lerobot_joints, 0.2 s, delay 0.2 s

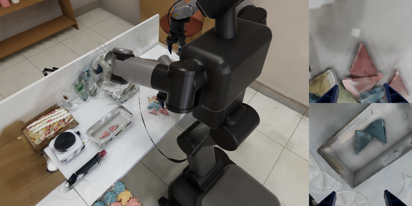R joints -83 -62 87 -79 85 -67 -29, 443 -269 164, 0 0 -100, 43 90 0, 50. L joints -83 34 -101 -116 -117 -65 -15, 220 39 78, 0 0 -100, 4 100 0, 46. Camera -276 610 1011, 45 -44 -77, -70 -72 0
{"right_j1.pos": -83.2, "right_j2.pos": -62.5, "right_j3.pos": 87.3, "right_j4.pos": -79.3, "right_j5.pos": 85.2, "right_j6.pos": -67.0, "right_j7.pos": -29.0, "right_grip.pos": 49, "left_j1.pos": -83.2, "left_j2.pos": 34.1, "left_j3.pos": -101.0, "left_j4.pos": -116.0, "left_j5.pos": -116.7, "left_j6.pos": -64.9, "left_j7.pos": -15.5, "left_grip.pos": 45}

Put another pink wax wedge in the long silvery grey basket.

{"right_j1.pos": -83.2, "right_j2.pos": -62.5, "right_j3.pos": 87.3, "right_j4.pos": -79.3, "right_j5.pos": 85.2, "right_j6.pos": -67.0, "right_j7.pos": -29.0, "right_grip.pos": 49, "left_j1.pos": -78.6, "left_j2.pos": 32.7, "left_j3.pos": -101.6, "left_j4.pos": -111.9, "left_j5.pos": -120.1, "left_j6.pos": -63.9, "left_j7.pos": -14.0, "left_grip.pos": 44}
